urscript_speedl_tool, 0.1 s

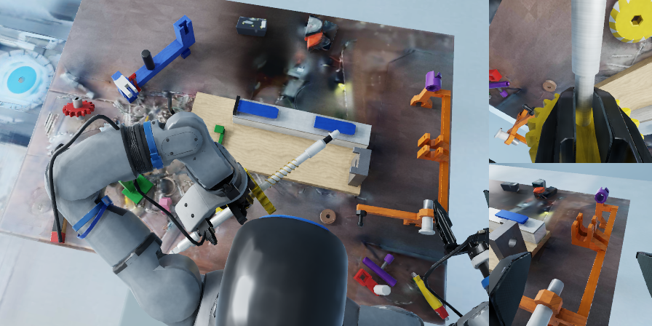R 352 715 169, -19 26 95, 98 2 20, 82. L 0 719 171, 26 96 -7, -53 20 83, 12. Camera 859, 0 95 31, 100 0 0

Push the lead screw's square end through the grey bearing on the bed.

speedl(in_tool([0.000, 0.000, 0.000, 0.00, 0.00, 0.00]), a=5) # right
rq_move(0) # right
speedl(in_tool([-0.053, 0.041, -0.007, -0.09, -0.10, -0.68]), a=5) # left
rq_move(255) # left
